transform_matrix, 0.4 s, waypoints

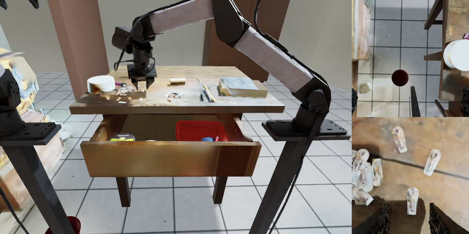R 293 91 22, 43 11 -90, 22 -97 -1, 38. L 270 442 299, 44 -1 -90, -1 -100 1, 94. Camera -411 -3 286, 86 -6 -50, -5 -100 2
right matrix: 0.874 0.223 0.433 0.293 0.195 -0.975 0.107 0.091 0.446 -0.009 -0.895 0.022; gripper: 0.038
left matrix: 0.898 -0.008 0.440 0.270 -0.003 -1.000 -0.011 0.442 0.440 0.009 -0.898 0.299; gripper: 0.094

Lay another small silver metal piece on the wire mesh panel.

right matrix: 0.874 0.222 0.433 0.296 0.195 -0.975 0.106 0.091 0.446 -0.008 -0.895 0.017
left matrix: 0.898 -0.008 0.440 0.269 -0.003 -1.000 -0.012 0.442 0.440 0.010 -0.898 0.299
